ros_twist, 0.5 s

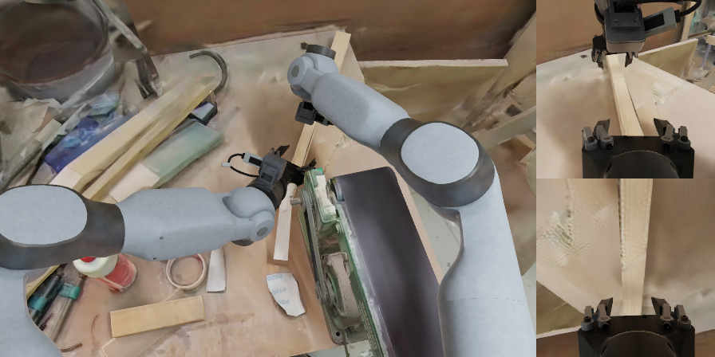R 795 -266 48, 50 -25 -83, 46 89 0, 62. L 612 -172 59, 66 -52 -54, -63 -78 0, 72. Camera 168 -16 883, 43 -7 -90, -16 -99 0

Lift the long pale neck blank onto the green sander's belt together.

right_twist: {linear: {x: 0.001, y: 0.001, z: -0.019}, angular: {x: 0.00, y: 0.00, z: 0.00}}
right_gripper: {position: 0.048}
left_twist: {linear: {x: 0.001, y: -0.001, z: -0.030}, angular: {x: 0.00, y: 0.01, z: -0.02}}
left_gripper: {position: 0.057}
